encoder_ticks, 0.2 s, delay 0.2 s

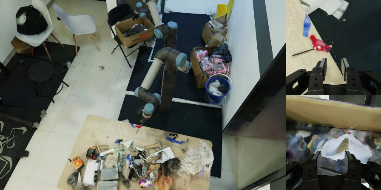R joints -239 -39 101 -172 -86 -12, 488 -761 -60, 24 -25 -94, -72 -69 0, 40. L joints -117 -53 82 -116 -101 102, 232 899 122, 14 -13 -98, -63 -78 2, 26. Camera 169 1807 1887, 5 -55 -83, -100 -8 0
-670,1606,3201,89,1074,1915,40,716,1440,2983,732,904,3206,26

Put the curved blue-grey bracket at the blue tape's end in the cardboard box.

-670,1606,3201,89,1074,1915,40,853,1490,2974,666,995,3185,26
